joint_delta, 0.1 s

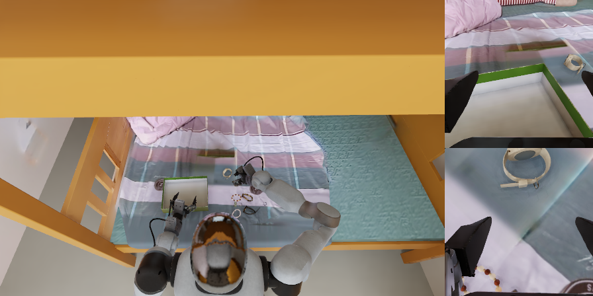R joints -5 50 -52 84 69 -38 4, 582 -77 72, 42 38 -83, 65 -76 -2, 81. L joints 101 -72 -29 -129 -12 12 -1, 410 202 201, 94 -17 -28, -18 -98 1, 98. Camera -95 -12 1428, 55 3 -83, 5 -100 0

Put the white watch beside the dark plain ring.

R532527464464504519487502
